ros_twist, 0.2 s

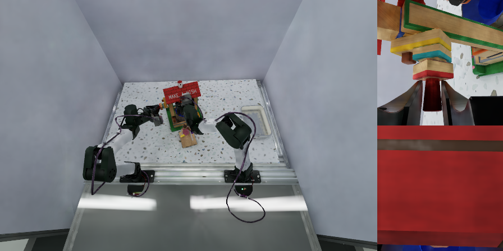R 421 34 149, 95 30 -9, 30 -95 2, 61. L 363 182 187, 65 -73 -22, -46 -14 -88, 17. Camera -208 -47 932, 51 5 -86, 1 -100 -5

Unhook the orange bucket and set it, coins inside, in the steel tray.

right_twist: {linear: {x: -0.021, y: -0.014, z: 0.001}, angular: {x: -0.01, y: 0.01, z: -0.04}}
right_gripper: {position: 0.020}
left_twist: {linear: {x: 0.000, y: 0.000, z: 0.000}, angular: {x: 0.00, y: 0.00, z: 0.00}}
left_gripper: {position: 0.011}
